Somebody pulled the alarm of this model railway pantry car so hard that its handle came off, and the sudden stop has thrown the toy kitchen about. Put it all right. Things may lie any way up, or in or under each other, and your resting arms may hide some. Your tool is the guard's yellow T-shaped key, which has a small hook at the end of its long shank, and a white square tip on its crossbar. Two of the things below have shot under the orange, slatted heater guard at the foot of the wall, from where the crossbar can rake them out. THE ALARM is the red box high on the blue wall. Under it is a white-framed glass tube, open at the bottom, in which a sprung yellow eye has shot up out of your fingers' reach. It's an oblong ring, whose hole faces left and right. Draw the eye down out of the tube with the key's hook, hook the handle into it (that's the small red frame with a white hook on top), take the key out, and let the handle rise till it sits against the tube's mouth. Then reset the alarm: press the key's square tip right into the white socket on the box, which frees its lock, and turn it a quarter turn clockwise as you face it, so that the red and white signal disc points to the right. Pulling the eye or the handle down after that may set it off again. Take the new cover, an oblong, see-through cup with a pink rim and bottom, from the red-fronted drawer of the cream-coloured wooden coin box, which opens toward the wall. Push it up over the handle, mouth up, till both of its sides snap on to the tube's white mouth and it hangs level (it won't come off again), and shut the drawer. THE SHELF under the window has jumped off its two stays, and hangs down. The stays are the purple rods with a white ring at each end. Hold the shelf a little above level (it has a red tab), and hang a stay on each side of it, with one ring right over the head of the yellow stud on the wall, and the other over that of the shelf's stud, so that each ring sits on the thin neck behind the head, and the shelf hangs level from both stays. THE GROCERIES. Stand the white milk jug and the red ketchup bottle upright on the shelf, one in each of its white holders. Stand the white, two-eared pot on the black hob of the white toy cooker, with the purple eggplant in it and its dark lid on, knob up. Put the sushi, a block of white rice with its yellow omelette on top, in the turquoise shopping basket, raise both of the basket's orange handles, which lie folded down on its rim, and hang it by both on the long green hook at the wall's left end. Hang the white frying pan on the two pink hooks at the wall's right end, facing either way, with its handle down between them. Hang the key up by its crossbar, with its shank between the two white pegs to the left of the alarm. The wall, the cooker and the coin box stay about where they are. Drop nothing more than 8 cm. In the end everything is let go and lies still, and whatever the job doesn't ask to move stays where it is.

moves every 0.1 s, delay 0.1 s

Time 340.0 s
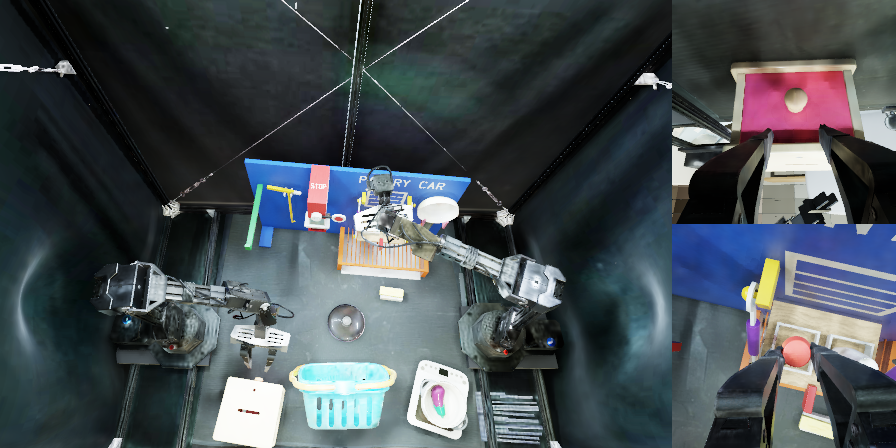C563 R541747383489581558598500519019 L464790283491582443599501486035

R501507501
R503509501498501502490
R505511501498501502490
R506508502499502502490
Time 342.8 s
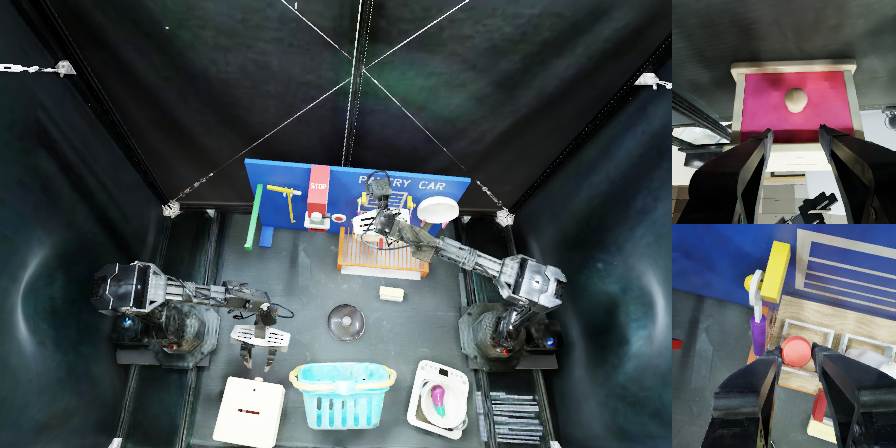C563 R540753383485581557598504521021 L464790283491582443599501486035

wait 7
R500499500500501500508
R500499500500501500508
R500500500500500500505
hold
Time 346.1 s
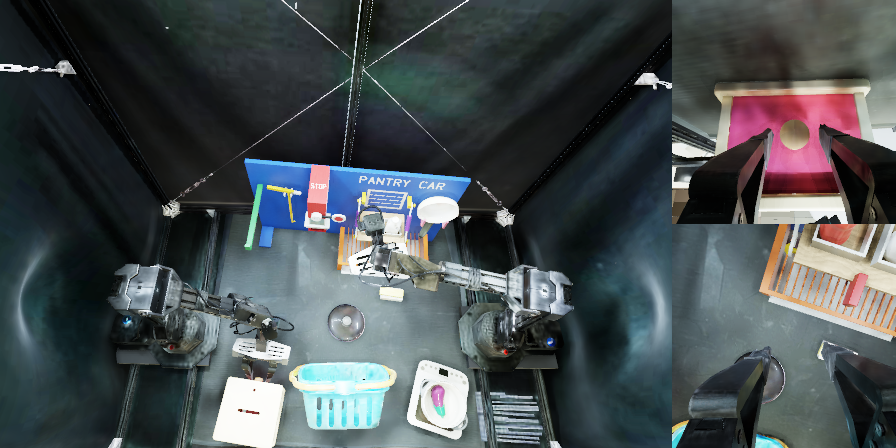C563 R537756351486590541596502529039 L464801276491582443599501486035

R493532472492496494505 L500500500499500500464
R491536467491495494500 L500500501500500500477
R493528474493496495500 L500500500500500500477
R493529476493496494500 L500500500500500500477
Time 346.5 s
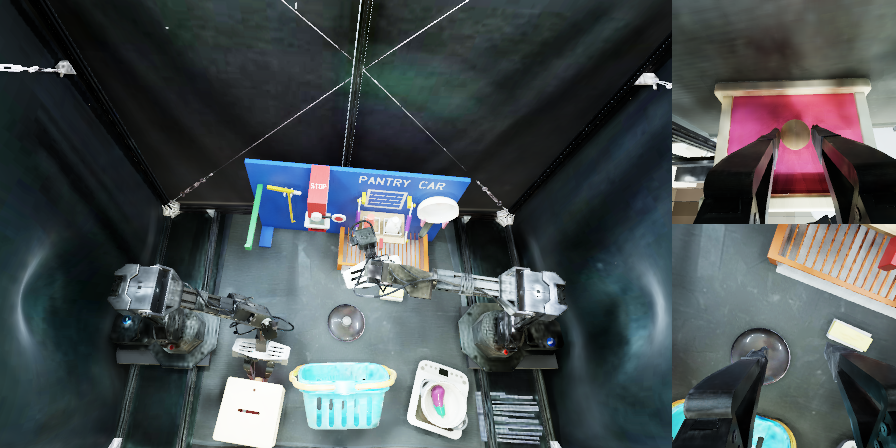C563 R534764341488594532594501533043 L464801276491582443599501486023

R493534475492496494500
R491538471490495493500
R493529477493495495500
R493530478492495494500
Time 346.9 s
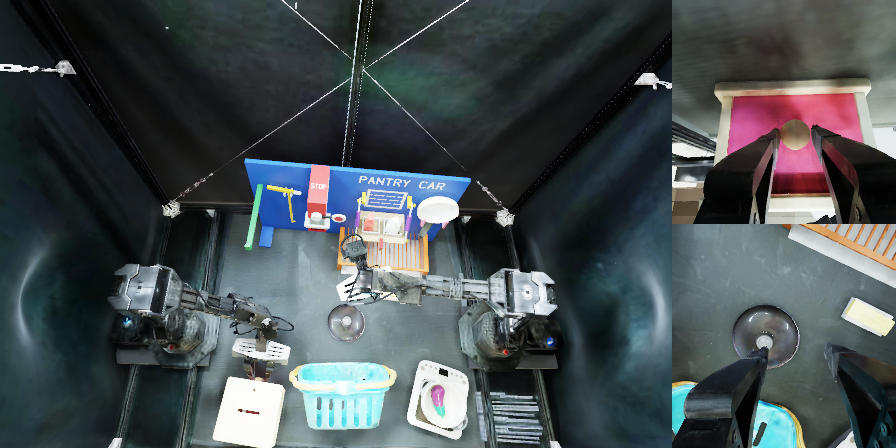C563 R532773334492597523593499537043 L464801276491582443599501486023

R492535479491495494500
R489540475489494493500
R491528481492495496500
R491529483492495496500
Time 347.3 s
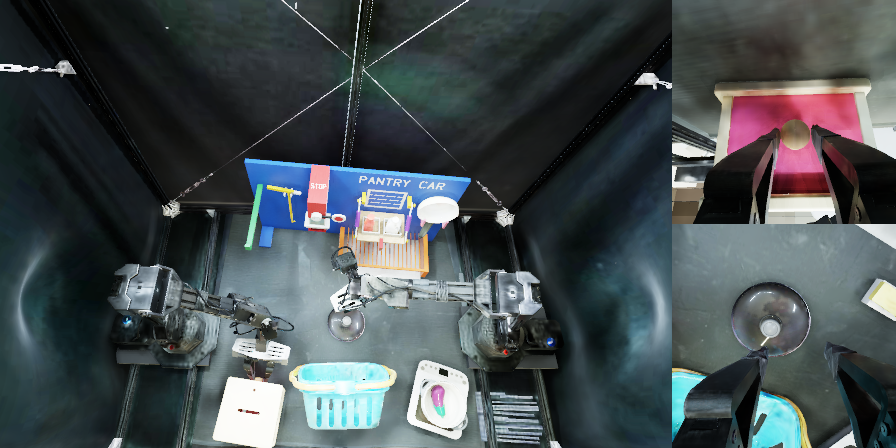C563 R530784328497599512591498542043 L464801276491582443599501486023

R489534483490494495500
R487540481488494494500
R491529486491496496500
R495515493495498498500 L501500508
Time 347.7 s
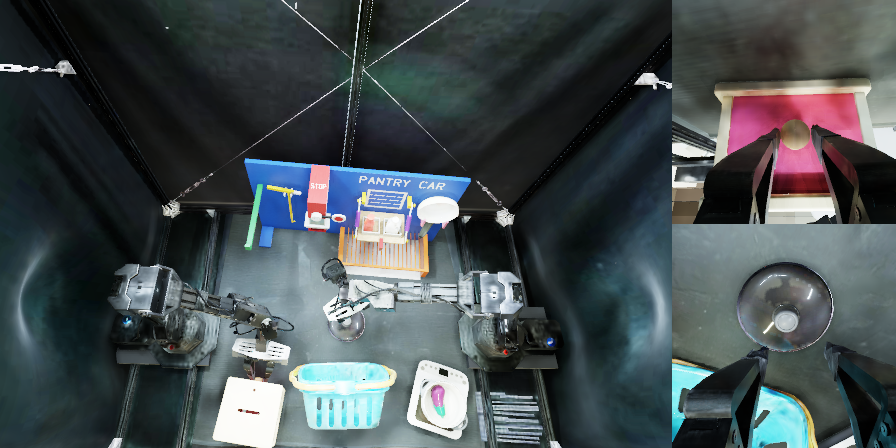C563 R527793323501600502588498548043 L464801276491582443599501486023

R497506498 L502500515
R499503499 L504500526
R500503500 L506499533
R500503500 L506499537
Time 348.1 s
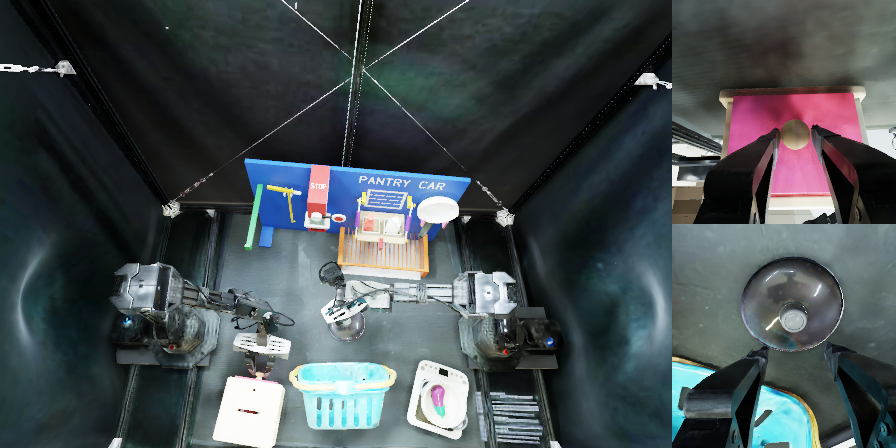C563 R526795321502600500587499549043 L464801283491581442599501486023

R499503500 L507499537
L507499537
L507499536
L506499529
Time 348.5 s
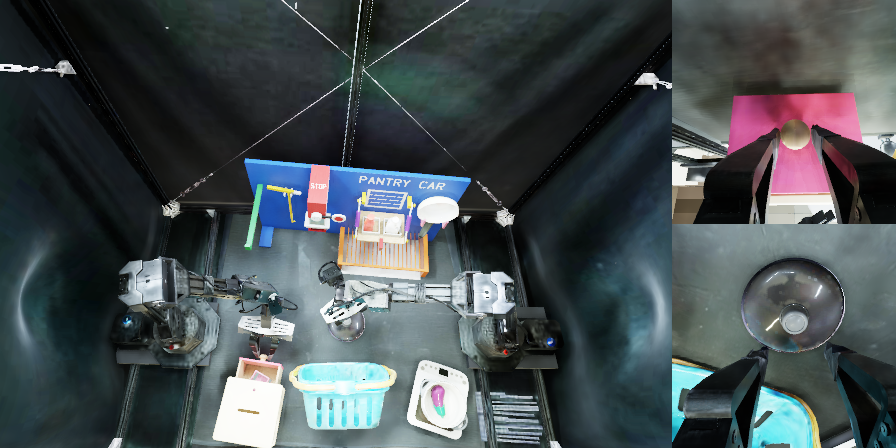C563 R526795322502600499587499549043 L466801293491581442599501486023

L505499523
L505499518
L504499516
L504499512
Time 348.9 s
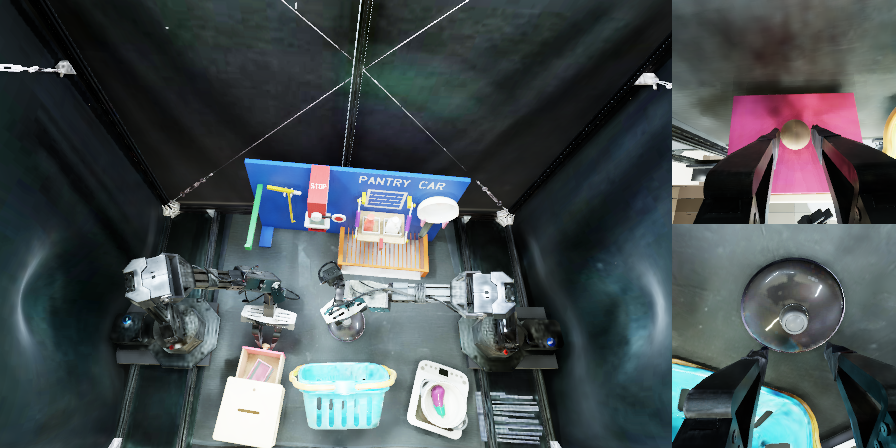C563 R526796322502600499587499549043 L467801300491581442599501486023

L503499508
L503499506
L503499505
L502499505501500500514
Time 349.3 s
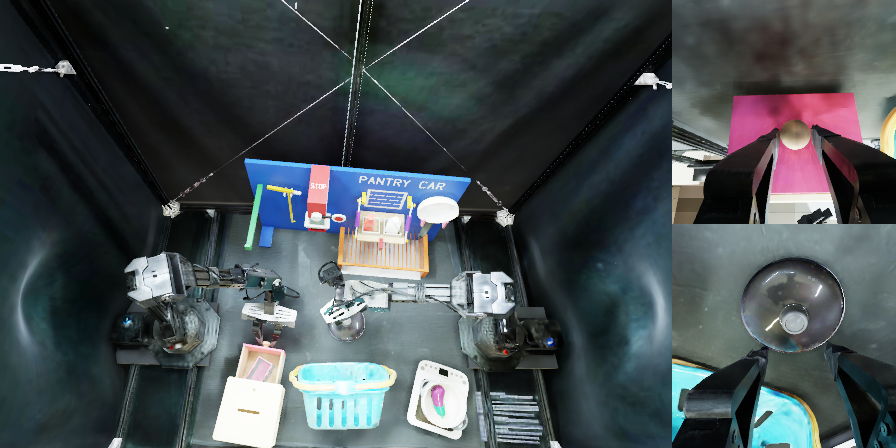C563 R526796322502600499587499549043 L467801301491581442599501486023

L503499504501500499513
L502499502501500499511
L502499500
L502499500
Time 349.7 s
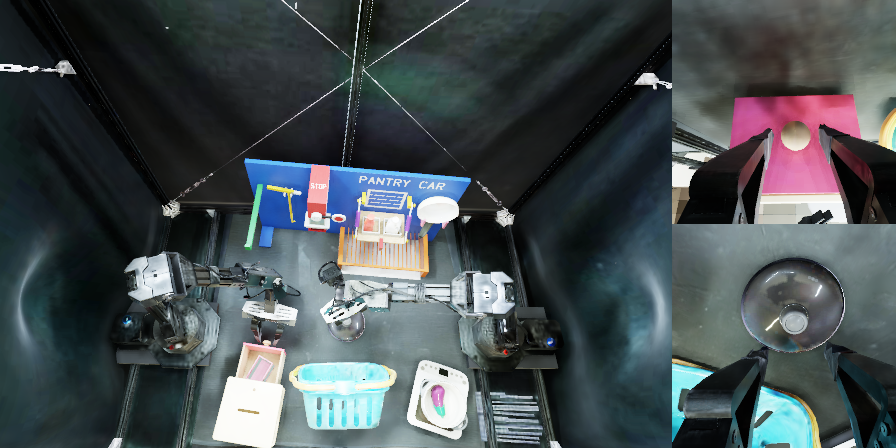C563 R526796322502600499587499549043 L467801302491581443599501486035

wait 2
L501493504
L501488507
L502485509
L501490507
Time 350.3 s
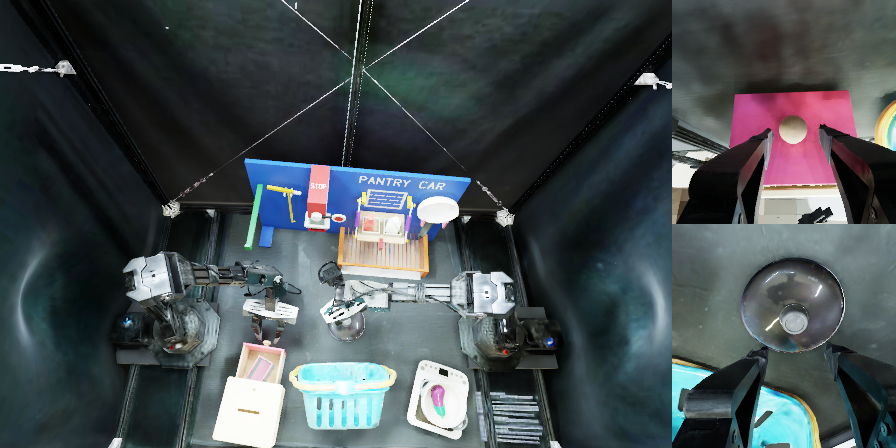C563 R526796322502600499587499549043 L468799303491581443599500485035

L501491506
L501491506
L501491506
L500492506
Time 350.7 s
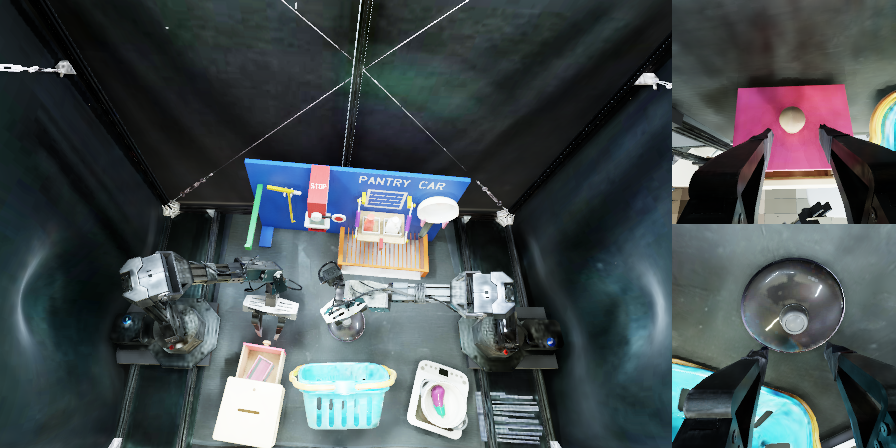C563 R526796322502600499587499549043 L468796306491581443599500485035

L501492506
L501491505
L501493504
L500496502
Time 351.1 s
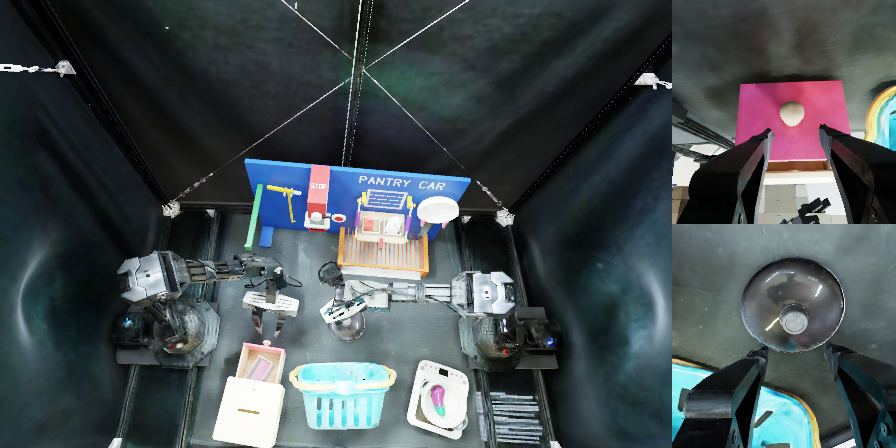C563 R526796322502600499587499549043 L468794307491581443599500485035

L500497502
L500498501
L500498501
L500498502
hold
